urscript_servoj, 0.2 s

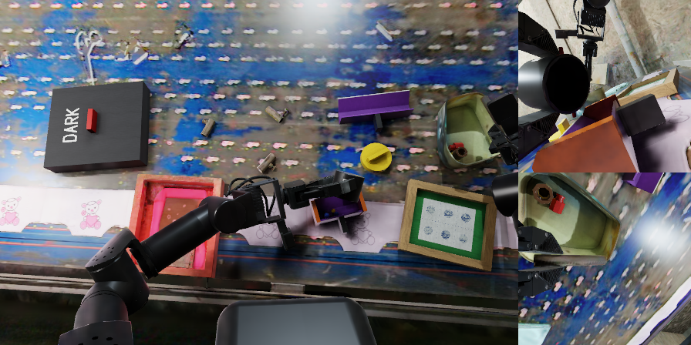R joints -15 -49 8 -103 1 65 27, 543 -511 126, 61 -23 -76, 31 -81 50, 18. L joints -32 28 -65 -81 -86 -15 25, 405 -144 106, 28 -96 -5, 40 16 -90, 72. Camera 153 -3 1015, 28 9 -95, 4 -100 -8
servoj([-0.2636, -0.8581, 0.1468, -1.8058, 0.0161, 1.1389, 0.4641]) # right
rq_move(210) # right
servoj([-0.5580, 0.4800, -1.1405, -1.4216, -1.4966, -0.2567, 0.4278]) # left
rq_move(77) # left

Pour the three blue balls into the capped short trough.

rq_move(255) # right
servoj([-0.5513, 0.4803, -1.1437, -1.4184, -1.5112, -0.2401, 0.4471]) # left
rq_move(178) # left
